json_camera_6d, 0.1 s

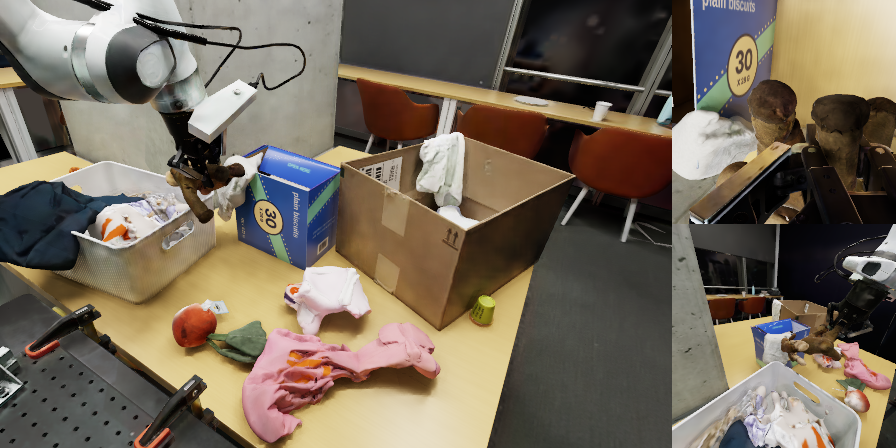R -243 -92 738, 6 65 75, -41 70 -58, 25. Camera 612, 7 -85 -52
{"arm": {"position": [-0.243, -0.092, 0.738], "rotation": [0.909, 0.275, -0.312, -0.412, 0.704, -0.579], "gripper": 0.025}}

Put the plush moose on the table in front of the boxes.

{"arm": {"position": [-0.212, -0.080, 0.736], "rotation": [0.938, 0.239, -0.250, -0.344, 0.731, -0.590], "gripper": 0.000}}
